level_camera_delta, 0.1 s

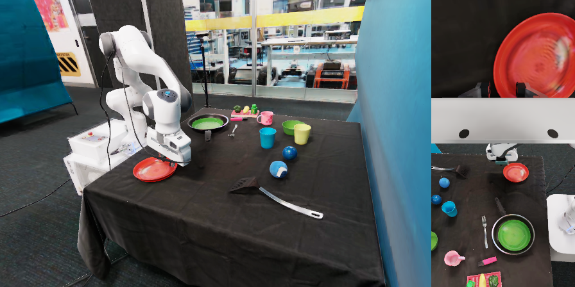R -219 470 775, -17 98 13, -79 -21 58, 32. Camera 548, -3 46 89, 100 7 0

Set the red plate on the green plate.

R499509496500500500501
